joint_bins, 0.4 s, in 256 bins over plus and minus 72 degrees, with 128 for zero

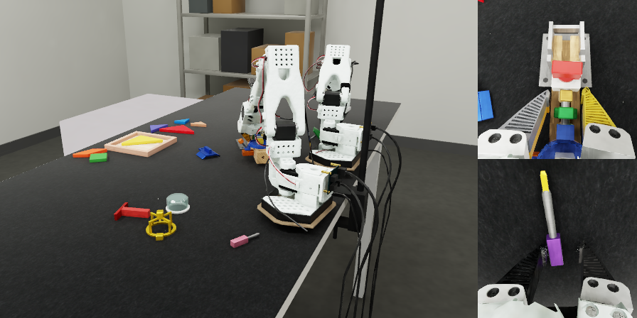R joints 76 48 -35 71 73, 71 -392 15, 3 -9 -100, 99 -13 4, 26. L joints 48 18 27 1 -89, 166 -132 36, 42 -57 -71, -82 -57 -3, 25. Camera -224 738 340, 42 -84 -35, -89 -45 0

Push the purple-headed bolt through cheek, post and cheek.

128 122 139 121 128 0 128 128 128 128 128 0
